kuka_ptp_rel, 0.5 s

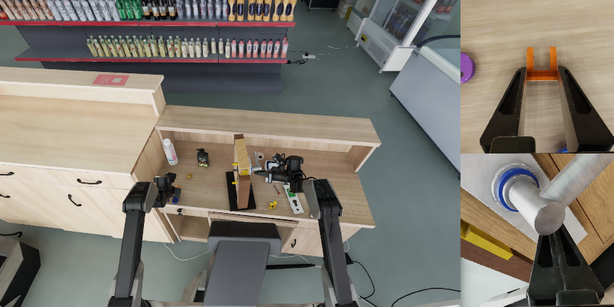R joints 9 141 -91 -30 62 7, 516 -110 207, 29 94 -19, 77 -35 -54, 0. L joints 1 151 -79 -34 -7 10, 540 315 13, 69 -13 -71, -19 -98 -1, 25. Camera -59 5 1013, 65 1 -76, 1 -100 0

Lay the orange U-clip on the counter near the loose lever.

L: PTP_REL {A1 -0.09, A2 -0.07, A3 -0.76, A4 1.01, A5 0.37, A6 -0.32}
L: GRIP(0.0)
